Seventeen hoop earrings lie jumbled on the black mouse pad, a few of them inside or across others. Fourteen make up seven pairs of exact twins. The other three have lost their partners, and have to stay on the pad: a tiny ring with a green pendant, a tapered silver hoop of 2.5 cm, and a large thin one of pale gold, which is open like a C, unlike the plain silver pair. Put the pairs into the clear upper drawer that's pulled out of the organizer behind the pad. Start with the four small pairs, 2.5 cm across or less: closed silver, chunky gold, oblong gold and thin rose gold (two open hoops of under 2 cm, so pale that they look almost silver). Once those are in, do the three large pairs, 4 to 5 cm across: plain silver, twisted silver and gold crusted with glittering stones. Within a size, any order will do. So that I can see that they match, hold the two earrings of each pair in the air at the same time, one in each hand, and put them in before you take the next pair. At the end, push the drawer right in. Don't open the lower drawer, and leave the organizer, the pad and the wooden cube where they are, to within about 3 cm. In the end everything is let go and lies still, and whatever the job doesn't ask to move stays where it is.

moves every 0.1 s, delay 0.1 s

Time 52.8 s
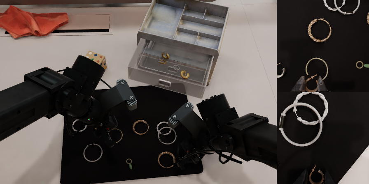C555 R532672329470591530572501570016 L485655338540589523546502411016

R500458498 L520473523501484494500
R501473497 L510490513499490498500
R501491496 L503499504499495500500
R501501497 L499503500
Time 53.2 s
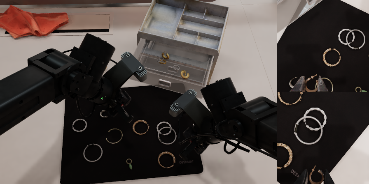C555 R532660330470591530572501570016 L491645346542585532559501420016

L500503500
L500503500
L500503500
hold
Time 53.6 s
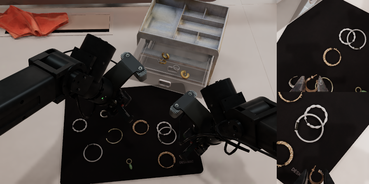C555 R532660329470591529572501570016 L491645346541585532560501420016

hold
hold
hold
L508492509500496498500
L516485519501492497500
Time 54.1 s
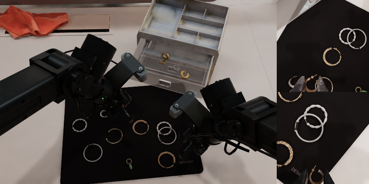C555 R532660329471591529572501570016 L491645346540586532561501421016

L520482525503489496500
L519484525503487496500
L519486526503485495500
L519488528503485495500
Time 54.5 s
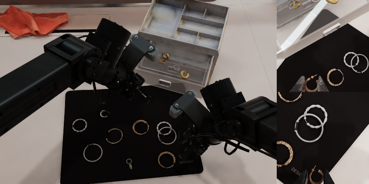C555 R532660329471591529572501570016 L499639356540582541571501429016

L519490529504484495500
L519493530504484496500
L519497530504484496500
L518500530504484496500
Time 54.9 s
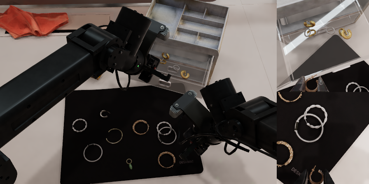C555 R532660329471591529572501570016 L507636367535577553583500444016

L516508531505485497500
L515514531505485497500
L513514527504487497500
L511516525504490497500
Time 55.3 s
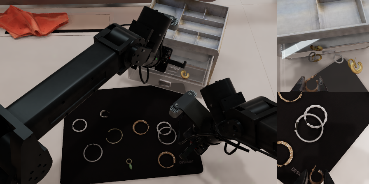C555 R532660329471591529572501570016 L513641379527573562592500460016

L509519524504493498500
R510489505501505500500 L506516518503495499500
R520479510501509500500 L502510511502497500500
R521478510501509500500 L500501508
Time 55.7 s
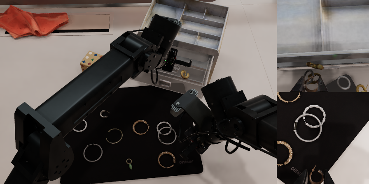C555 R533658330471591530574501568016 L517649385523572566594500467016

R522480511500510500500 L499498505501499499514
R525480512499511500500 L498500503500499500508
R518486509500508500500 L498500502
R518484517499512500500 L489485494
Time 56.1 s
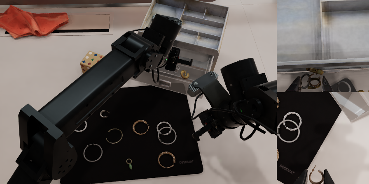C555 R542649336476591535582500557016 L517649387523571567595499467025

R522477527499517500500 L481468486
R519475535500519501500 L476461483501500499535
R510482533499518501500 L473463484502501498535
R503487529499515501500 L473477485500501499522
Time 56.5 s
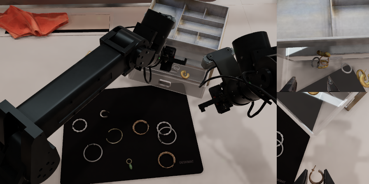C555 R548641347483590539592500540016 L511641380522573565595500468046

R495491529499515500500 L472487484499501500500
R487494529500516500500 L471490482499501500500
R483498528500515501500 L473490482499501500500
R482500528500516501500 L473492483499502500500
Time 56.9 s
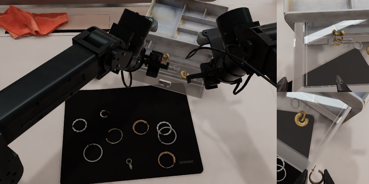C555 R544638359490591541597501523016 L499638372522575562595500467059

R481502528500516500500 L471495482499502501500
R480505526500515500500 L471497482498501501500
R481510524499514500500 L472499481498501501500
R482513524500513500500 L472502479498502501500
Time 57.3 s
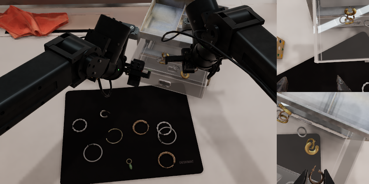C555 R535639370497590542600501505016 L488637364521578559594500467059

R484515522500511500500 L474503480498502501500
R489516518500508500500 L475505480498502500500
R493517515500505500500 L475507478498502500500
R495517514501503499500 L477508479498502501500
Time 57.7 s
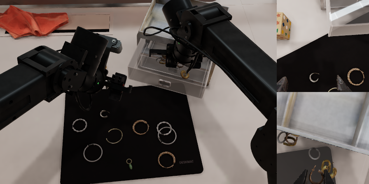C555 R528646378501591542600502494016 L478640355520582554594500465059

R496514511 L480509479498502501500
R498510508 L480511478497502501500
R501504506502501500514 L482514476497502501500
R502502503501501500509 L484516476498502501500
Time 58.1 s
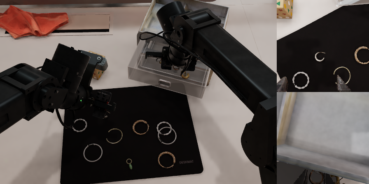C555 R526652381502591542600501492018 L470645345519585550593500464059

R501489493501500499500 L489520475498502501500
R500476485501499499500 L493522474498501501500
R499468481501498499500 L495521476498501501500
R498468475501496500535 L499521477498501501500
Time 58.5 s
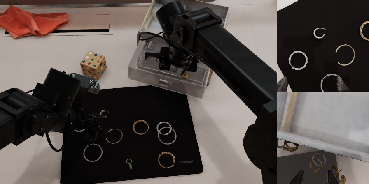C555 R526648378502591542600501493025 L466653334518587545593500462059

R499475469500494499535 L502523478498500501500
R498477467500493499522 L503525478498500501500
R495488466500491500500 L504522481
R494499463500490500500 L505519485500500500500
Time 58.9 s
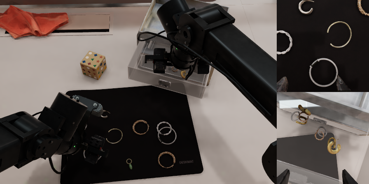C555 R525639367499591542600501500059 L467663325517590540592500461059

R494504468501491500500 L506515489500500500500
R493508472502491501500 L503508495
R493513473502490501500 L500503499
R493514474502490501500 L499501501
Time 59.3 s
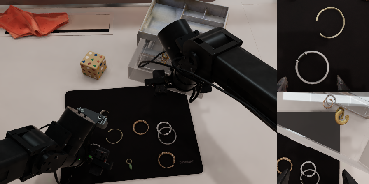C555 R524642353495591540599500511060 L469667321518590540592499460059

R493517476502490501500 L499501501
R494521479503490501500 L498501500
R494522480502491501500 L498501500
R494523483502491501500 L499501500
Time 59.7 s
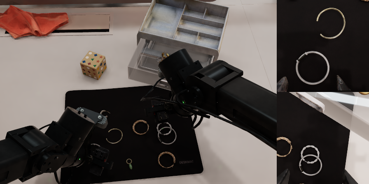C555 R522651342490592539597501523060 L469667321518590540592500460059

R494522487502492501500
R495521490502493501500
R496516492502494501500
R497507497502496501500
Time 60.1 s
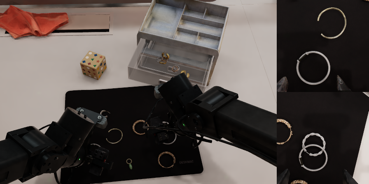C555 R521660336487592538595501532060 L468667321517590540592500461059

R497506499502497501500
R498508499502497501500
R498509498501497500500
R498507499501497500500
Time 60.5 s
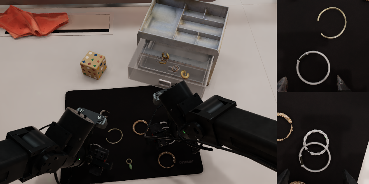C555 R521664335485591538594501535060 L468667321517590540592500461059

R498507500501497501500
R499509499
R500509499
R500507500501498500500
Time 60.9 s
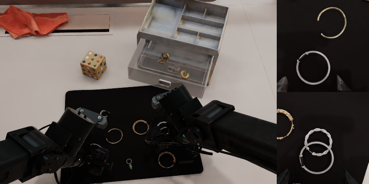C555 R520666334483591538593501537060 L468667321517590540592500461059

R500504500
hold
hold
hold
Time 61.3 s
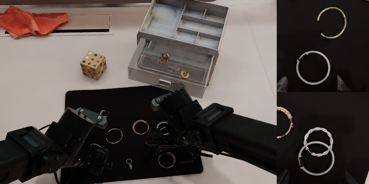C555 R520668334483591538592501538060 L468667321517590540592500461059

R499504503500506500500 L502508505
R499506505500513501500 L504516510
R498510507500518501500 L504519508
R498511509501519501500 L502516504
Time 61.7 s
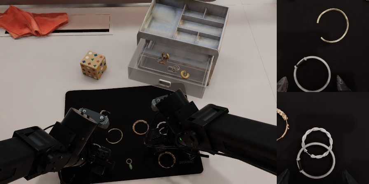C555 R520670335486591539595501531060 L469671323517590540592500461059

R499512507501513500500 L501510501
R501511504502506500500 L500506500
R501507502 L498505498499500500489
R502508498 L497505496498500500489
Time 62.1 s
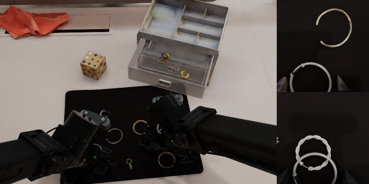C555 R519673337491590542598501518060 L470674324518589542592500461057

R502509495498501500489 L497504497498500501488
R503509494497501500489 L498503497498500501493
R502508494496500500487 L498500497498500501494
R501507494496500500493 L499497498498500501494
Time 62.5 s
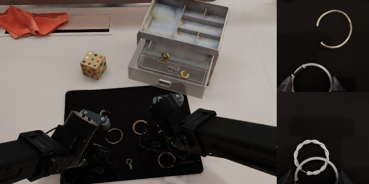C555 R520673338492589545599500517050 L470674324518589542592500461048

R500504494496499500494 L499485498498501501494
R500501495496499500494 L499473499499500501505
R500489494496500500494 L499463499
R501477495497500500504 L498460498
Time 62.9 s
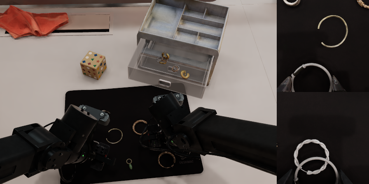C555 R520673338492590543599501517049 L470667324518589541592500461048

R502464497 L500457508500500500500
R501457499 L502454519501499499500
R502473498 L501472513
R502490497 L500492502
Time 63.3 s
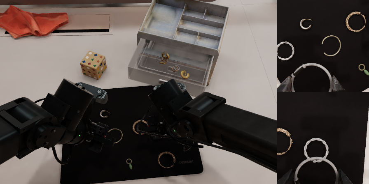C555 R519661338491590542599502517049 L471650329518588545593499463048

R502500496 L498504496497502502500
R501500498 L500502498
hold
hold
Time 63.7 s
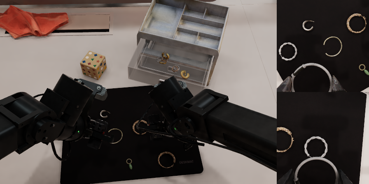C555 R519660337492591541599501517049 L470650329517588543593500463048

hold
hold
hold
hold
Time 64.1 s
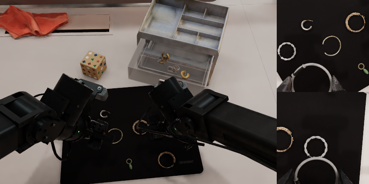C555 R520660337492591541599501517049 L470650329518589542592500462048

R502485504499502499500
R503471508499503499500
R503464511499504499500
R507470515498506499500
R509474520497506498500
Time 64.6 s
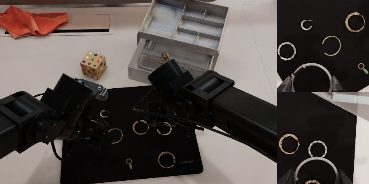C555 R519648340492591541599502514049 L471650329518589542592500462048

R510479520497506498500
R510483523497505499500
R510486528497506499500
R509488530497505499500
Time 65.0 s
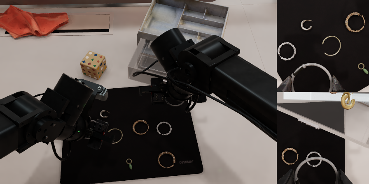C555 R522639350496592540600501506049 L471650329518589542592500462048

R509493531497505499500
R510497533497505500500
R509500531497505500500
R509506530497504500500
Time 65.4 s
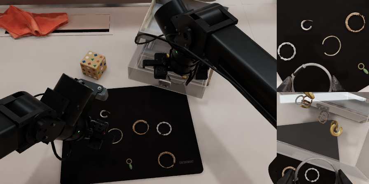C555 R524636363500593538600501498049 L471650329518589542592500462048

R508512529497504500500
R506517523497503500500 L503489510501499499500
R505519516498502500500 L506478519502499499500
R503517513 L507474523503499499500
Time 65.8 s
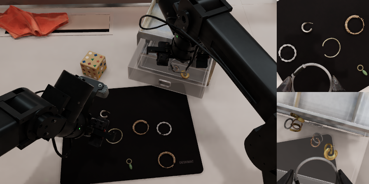C555 R527641373502594535600501492049 L471647331518588543593499462048

R501516514 L509477522503499499500
R501518513 L511479523503499499500
R501512509 L508487515
R500510506 L510490515502499500500
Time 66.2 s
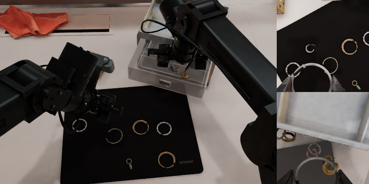C555 R528647377502594534600501491049 L476638340520586547593499463048

R500510505 L514488519502499500500
R500509504500500500514 L520486525504498499500
R500505504500500500508 L523487524504498499500
R506491498 L526491523503498499500
